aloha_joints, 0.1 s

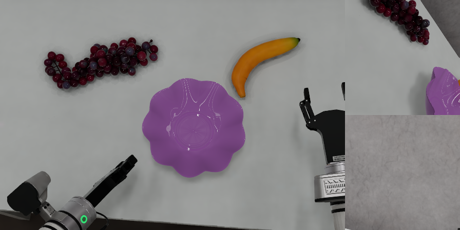R joints 25 116 35 19 -120 -62 -5, 525 -232 178, 97 23 2, 22 -95 23, 63. L joints 16 -102 132 98 -172 15 84, 350 129 89, 74 -38 -55, 29 -56 77, 29. Camera 180 10 984, 30 5 -95, 15 -99 0
[0.272, -1.786, 2.307, 1.716, -2.997, 0.261, 1.462, 0.46, 0.438, 2.029, 0.605, 0.326, -2.100, -1.077, -0.094, 1.00]

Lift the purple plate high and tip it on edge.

[0.214, -1.740, 2.341, 1.704, -3.093, 0.258, 1.412, 0.44, 0.438, 2.029, 0.605, 0.326, -2.100, -1.077, -0.094, 1.00]
